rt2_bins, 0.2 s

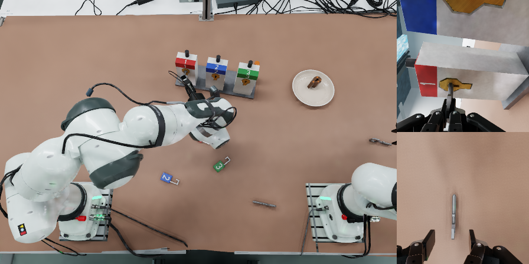R 246 -766 97, 2 6 -100, -97 24 0, 52. L 513 111 129, 90 43 -10, -5 -13 -99, 7. Camera -43 32 1043, 32 2 -95, 0 -100 -2

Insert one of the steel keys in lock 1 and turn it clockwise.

0 128 128 128 128 128 128 106 128 128 128 147 124 128 255
